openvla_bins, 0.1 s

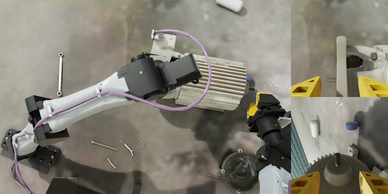R 352 12 747, 0 -71 70, -11 70 71, 42. L 38 -108 683, 8 -46 88, 99 16 -1, 40. Camera 861, 0 -18 -98

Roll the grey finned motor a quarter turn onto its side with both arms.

128 123 133 127 128 128 113 129 125 133 127 128 128 107
